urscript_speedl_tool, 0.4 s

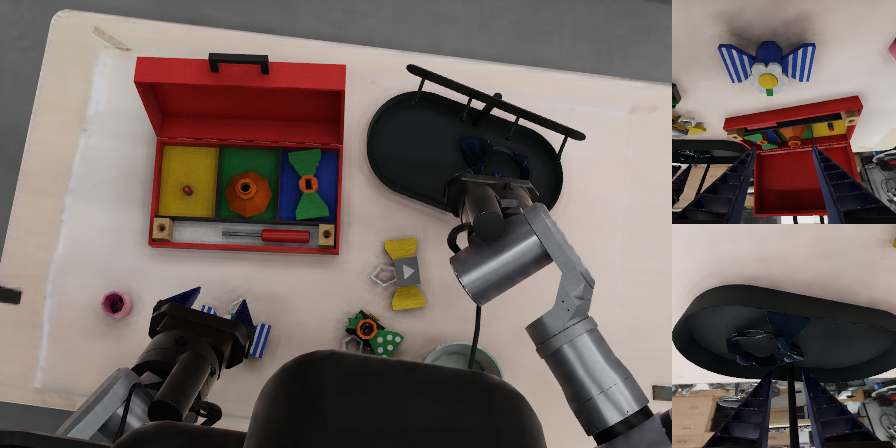R 206 1155 284, 5 89 46, -99 0 11, 33. L -153 1101 103, 13 86 49, -96 -1 27, 60. Camera 1222, 0 98 18, 100 0 0

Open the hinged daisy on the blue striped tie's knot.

speedl(in_tool([0.000, 0.000, 0.000, 0.00, 0.00, 0.00]), a=5) # right
rq_move(170) # right
speedl(in_tool([0.061, -0.011, -0.010, 0.02, -0.03, 0.03]), a=5) # left
rq_move(107) # left
